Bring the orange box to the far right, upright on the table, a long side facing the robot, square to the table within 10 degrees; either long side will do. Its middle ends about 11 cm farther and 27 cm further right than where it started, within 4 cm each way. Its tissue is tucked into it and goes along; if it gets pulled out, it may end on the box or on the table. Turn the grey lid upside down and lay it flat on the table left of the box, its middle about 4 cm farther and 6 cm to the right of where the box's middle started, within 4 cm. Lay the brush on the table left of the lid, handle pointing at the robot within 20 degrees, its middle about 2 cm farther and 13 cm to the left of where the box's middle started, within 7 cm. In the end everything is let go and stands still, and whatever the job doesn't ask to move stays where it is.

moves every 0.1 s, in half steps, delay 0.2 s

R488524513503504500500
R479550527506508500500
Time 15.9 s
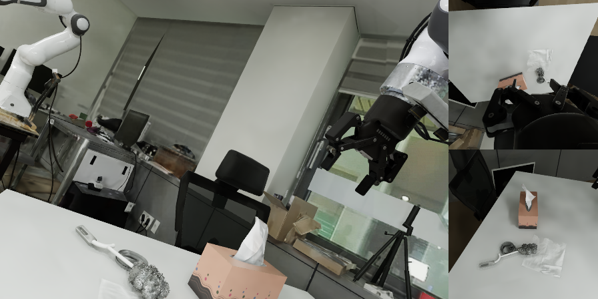C495 R549483380484597519406492466090e615382271

R469570537508512500500
R467586546511514497500
R467590548511516497500
R468588550511516497500
R467586551510516498500
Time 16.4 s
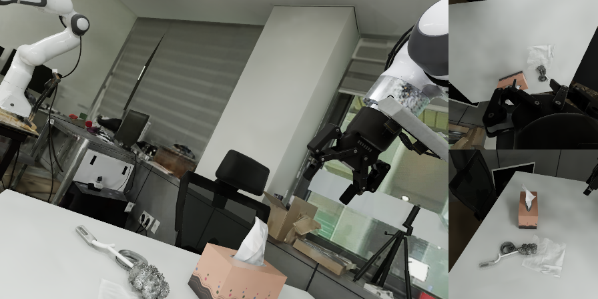C495 R544492384485596523405493470090e611381278

R464582554511514499500
R462578557511514499500
R459580557510514501500
R456582557510516501500
R456580557509516502500
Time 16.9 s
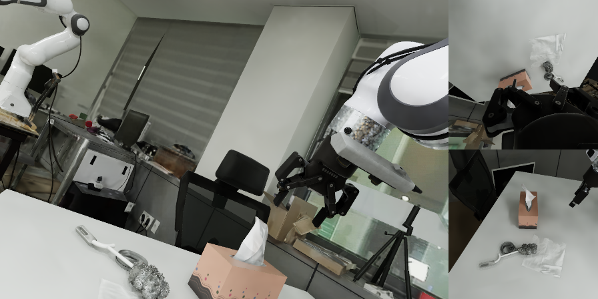C495 R539507391490595531402497478090e603383294

R455582559509516502500
R458584562509516502500
R459584560511516502500
R458586559511514502500
R460588559511514502500
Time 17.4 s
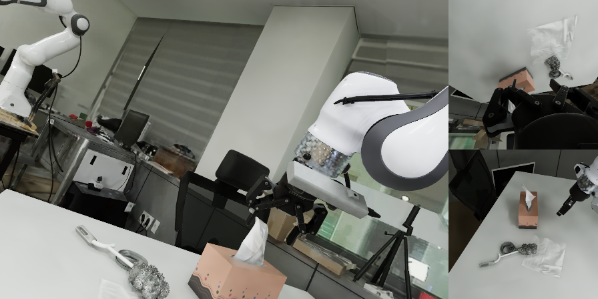C495 R533522399494593537401499487090e596389312

R462586560510514501500
R466586561511514499500
R469586561513514501500
R475582558514512499500
R481562548511510499500
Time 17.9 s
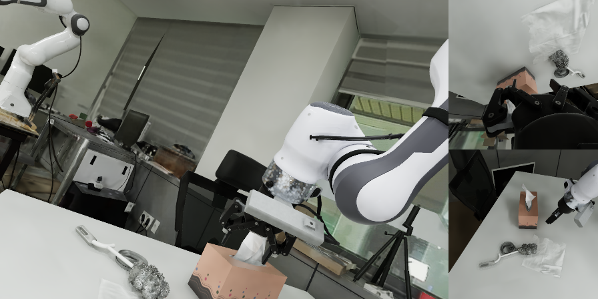C495 R527537407498590543400499496090e586399325

R488552543508508500500
R495542538508506500500
R499536537507506498500
R500532530507504498500
R498528526506504500500
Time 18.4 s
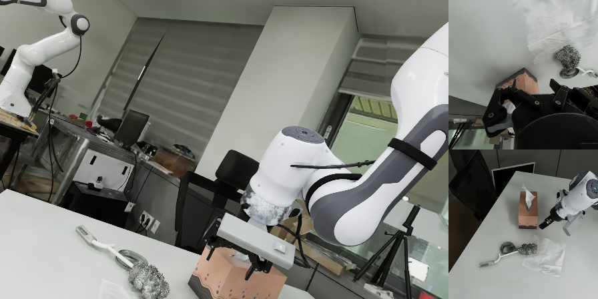C495 R525549414501588547400500502090e578409331

R498522523506502500500
R500520521
R501518520506502500500
R501516517
R499516516
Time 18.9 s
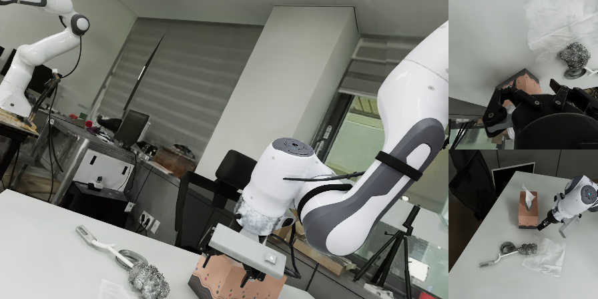C495 R525554417502588548400500505090e575413334

R499510513
R498504511
R499500510
R499498507
R500498506
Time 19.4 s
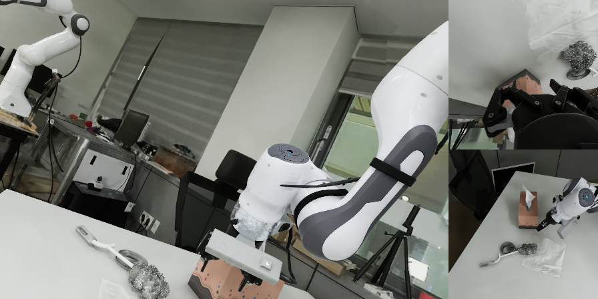C495 R525557418503587549400500506090e574415335

R500498506
R499498504
hold
hold
hold
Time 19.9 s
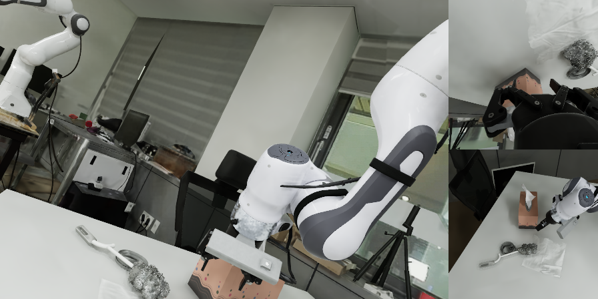C495 R525556419503587550400500505090e574416335

hold
hold
R507510528
R514518556
R518522570
R523524582
